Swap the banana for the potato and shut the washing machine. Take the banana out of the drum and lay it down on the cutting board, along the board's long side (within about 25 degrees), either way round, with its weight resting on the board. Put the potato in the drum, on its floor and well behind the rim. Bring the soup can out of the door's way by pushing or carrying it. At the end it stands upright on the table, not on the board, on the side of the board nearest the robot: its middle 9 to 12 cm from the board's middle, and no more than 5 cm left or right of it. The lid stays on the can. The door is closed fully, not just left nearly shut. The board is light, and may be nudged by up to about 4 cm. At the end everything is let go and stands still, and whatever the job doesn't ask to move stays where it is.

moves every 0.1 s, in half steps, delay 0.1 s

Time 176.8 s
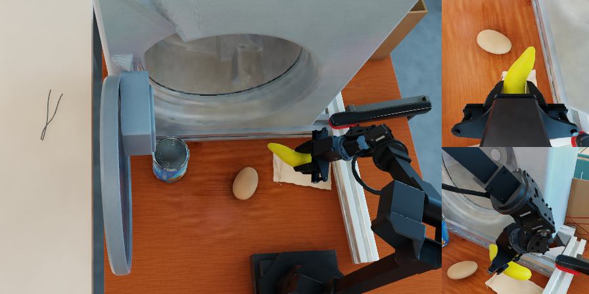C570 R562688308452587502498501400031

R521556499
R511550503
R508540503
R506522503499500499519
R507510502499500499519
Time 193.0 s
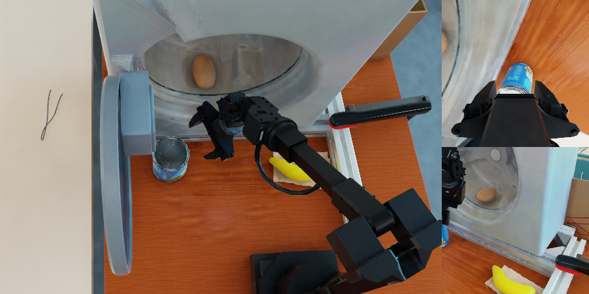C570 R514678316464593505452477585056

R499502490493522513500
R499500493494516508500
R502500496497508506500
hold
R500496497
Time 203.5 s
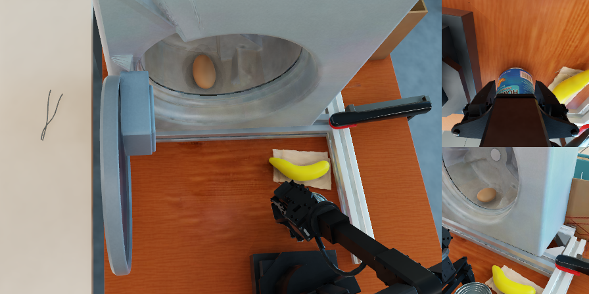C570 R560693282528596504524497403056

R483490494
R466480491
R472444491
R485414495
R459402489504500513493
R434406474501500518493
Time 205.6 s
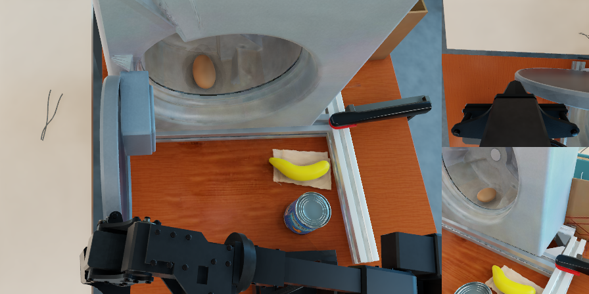C570 R483625251478598497517500402000

R457566533502510476500
R489566541503506475500
R507556543502504476500
R512540530500502483500
R511534520500502486500
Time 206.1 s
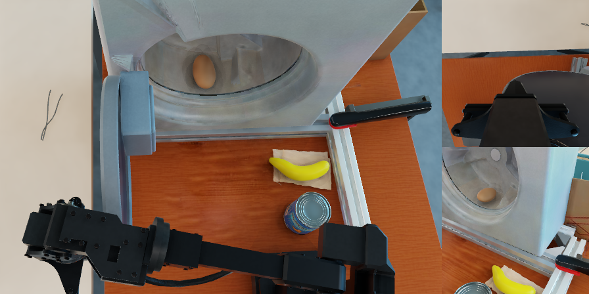C570 R475637258493600499512500401000

R504520510500500492500
R501512504
R503506503
R501506501
R501506501
R501506501
R501504501
R501504501
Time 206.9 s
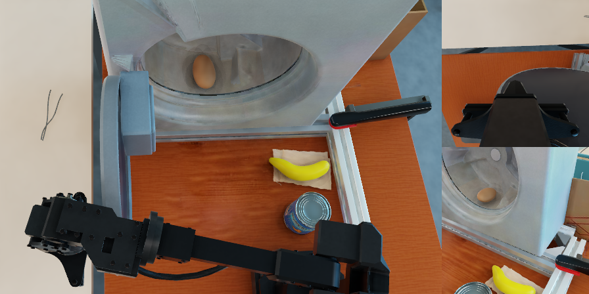C570 R476640259498600499512499401000

hold
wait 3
R523502501500494497500
R545500501500486497500
R575496506502476496500
R596486508501470499500
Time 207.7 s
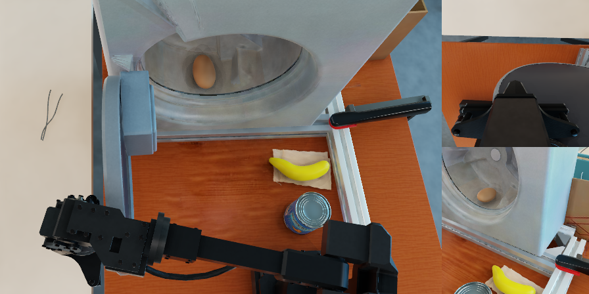C570 R483644260505600499520498402000

R603488518503464497500
R601492525504458496500
R600494535507460496500
R598494542509460495500
R592494550509462495500
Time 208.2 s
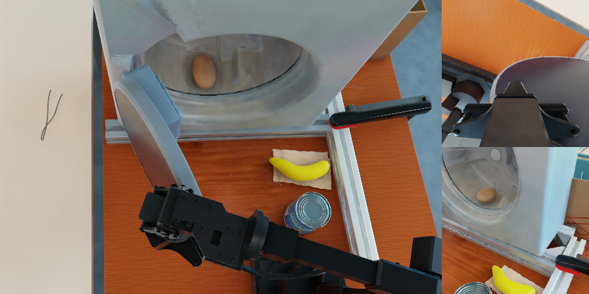C570 R509643266510599505556498417000

R590494558510464496500
R585494566510464496500
R579492571510466499500
R569494578513468502500
R561496585516470502500
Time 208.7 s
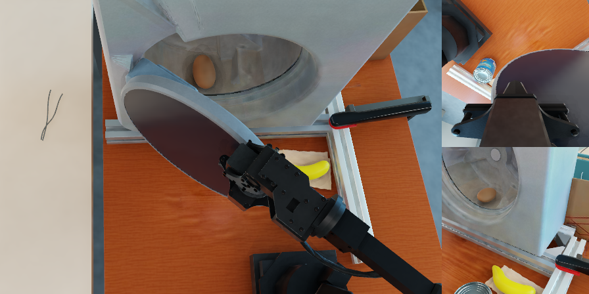C570 R532642284513598515583498444000

R549496580514474503500
R539494573513478502500
R525494561511482503500
R516498554508486503500
R509494550507486504500
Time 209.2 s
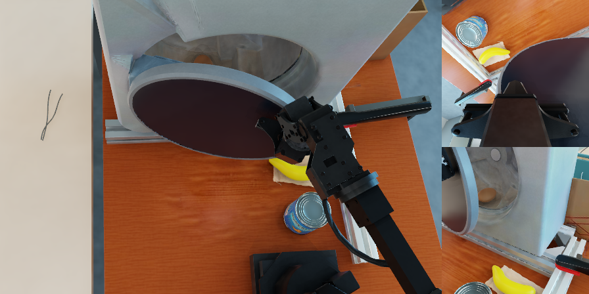C570 R544643302509596526594501466000

R507494548508486506500
R506494550508488506500
R504494551508488506500
R503492552508486506500
R500492552507486507500
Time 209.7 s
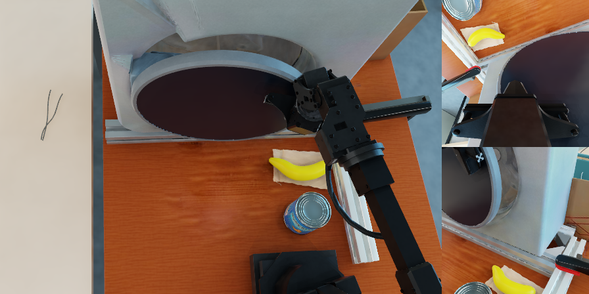C570 R547643312504595530598503479000

R499492545507490504500
R499494537507492504500
R497492520507494504500
R497492511
R496492510
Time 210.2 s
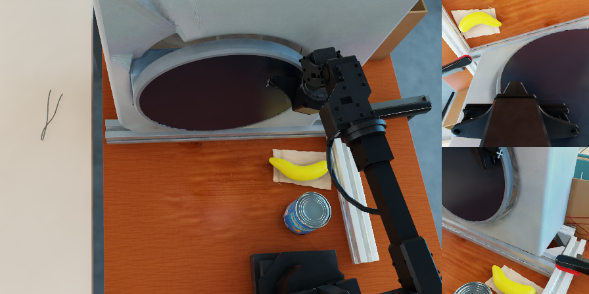C570 R548643321499595532599505489000

R496492510
R497492508
R497492508
R497492508
R497494506
R497496506
R497498506
R498496504
R498496504
R496496487501500501514
R492496472501502501513
R490496449503500500532
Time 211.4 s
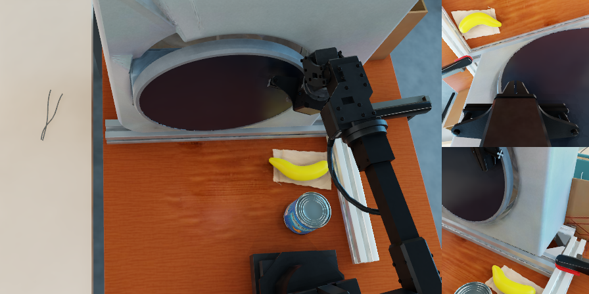C570 R548643320498595532599506488007

R485502429500500500524
R491506426496500498527
R496506435494500497516
R498506449494502497515
R501508458494502497508
